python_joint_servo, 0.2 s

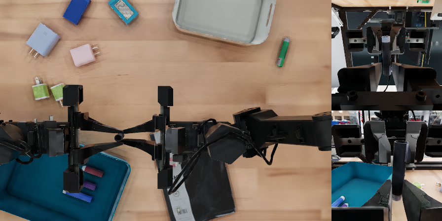R joints 14 121 50 69 13 1, -74 67 138, 1 100 -2, 100 -1 0, 11. L joints -18 90 17 71 -18 -1, -73 78 170, -1 -100 -3, 100 -1 0, 16. Camera 4 -3 858, -4 -1 -100, -1 -100 1
right.servo_j([0.239, 2.117, 0.876, 1.207, 0.225, 0.010])
right.gripper.move(0.011)
left.servo_j([-0.308, 1.567, 0.302, 1.246, -0.309, -0.013])
left.gripper.move(0.016)

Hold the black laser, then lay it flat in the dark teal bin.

right.servo_j([0.238, 2.115, 0.876, 1.204, 0.223, 0.006])
right.gripper.move(0.000)
left.servo_j([-0.311, 1.578, 0.306, 1.259, -0.314, -0.011])
left.gripper.move(0.000)
